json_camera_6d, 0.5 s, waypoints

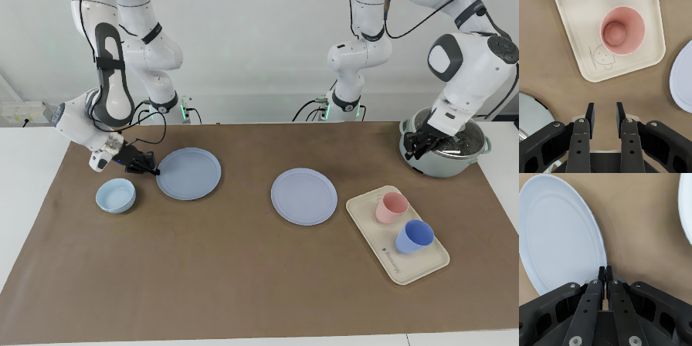R -366 -4 1040, 51 45 73, -85 36 37, 5. L 451 -53 862, -10 57 82, -99 3 -14, 27. Camera 892, 1 -57 -82
{"right": {"position": [-0.366, -0.004, 1.040], "rotation": [0.101, 0.815, -0.571, -0.855, 0.365, 0.369], "gripper": 0.005}, "left": {"position": [0.451, -0.053, 0.862], "rotation": [0.102, 0.821, -0.562, -0.990, 0.028, -0.140], "gripper": 0.027}}

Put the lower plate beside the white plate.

{"right": {"position": [-0.368, -0.026, 1.015], "rotation": [0.099, 0.821, -0.563, -0.860, 0.355, 0.367], "gripper": 0.000}, "left": {"position": [0.451, -0.053, 0.862], "rotation": [0.102, 0.821, -0.561, -0.990, 0.028, -0.139], "gripper": 0.028}}
